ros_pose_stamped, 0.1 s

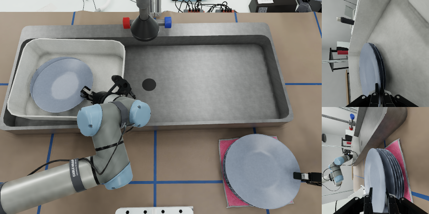R 212 -471 89, 18 88 -44, -9 -43 -90, 32. L 520 261 69, 44 73 -53, -27 -45 -85, 7. Camera 193 -13 801, 35 -2 -94, -2 -100 2
right_pose: {position: {x: 0.2122, y: -0.4713, z: 0.0893}, orientation: {x: -0.843, y: 0.089, z: -0.053, w: 0.528}}
right_gripper: {position: 0.0320}
left_pose: {position: {x: 0.5195, y: 0.2606, z: 0.0688}, orientation: {x: -0.842, y: 0.232, z: -0.130, w: 0.470}}
left_gripper: {position: 0.0068}

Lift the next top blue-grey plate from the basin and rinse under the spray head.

right_pose: {position: {x: 0.2137, y: -0.4721, z: 0.0845}, orientation: {x: -0.915, y: 0.102, z: -0.039, w: 0.389}}
right_gripper: {position: 0.0325}
left_pose: {position: {x: 0.5183, y: 0.2592, z: 0.0748}, orientation: {x: -0.835, y: 0.230, z: -0.133, w: 0.482}}
left_gripper: {position: 0.0000}
